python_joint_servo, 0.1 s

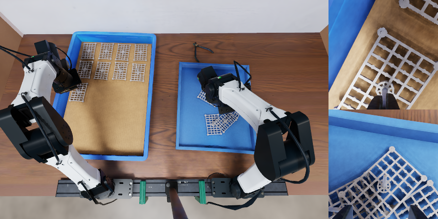R joints 20 106 70 -58 40 105, 330 -253 105, 17 -62 -76, -99 -13 -11, 37. L joints 23 118 93 -53 -2 -5, 408 418 103, 19 12 -97, 45 -89 -3, 3. Camera 55 28 794, 34 0 -94, 0 -100 0
right.servo_j([0.342, 1.845, 1.224, -1.019, 0.698, 1.833])
right.gripper.move(0.037)
left.servo_j([0.395, 2.057, 1.622, -0.931, -0.036, -0.088])
left.gripper.move(0.003)

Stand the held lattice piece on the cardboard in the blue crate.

right.servo_j([0.309, 1.855, 1.175, -0.979, 0.697, 1.808])
right.gripper.move(0.038)
left.gripper.move(0.028)
